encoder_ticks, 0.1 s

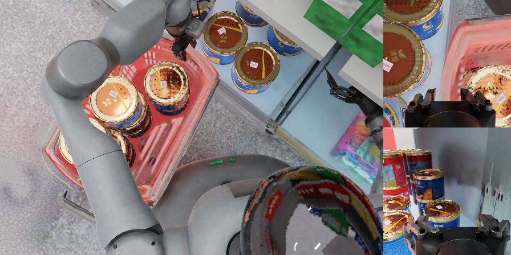R joints -92 79 63 118 14 -17 -40, 415 -340 202, 92 25 -29, 26 -96 -1, 97. L joints 149 72 -84 -65 -27 -1 59, 528 74 83, -11 -13 -99, -79 61 0, 45. Camera 101 113 1327, 16 -2 -99, -11 -99 0
1006,2948,2761,3392,2205,1852,1597,97,3741,2862,1095,1312,1737,2035,2716,45

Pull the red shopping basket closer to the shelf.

1006,2948,2761,3392,2205,1852,1597,97,3745,2858,1095,1338,1732,2024,2722,44
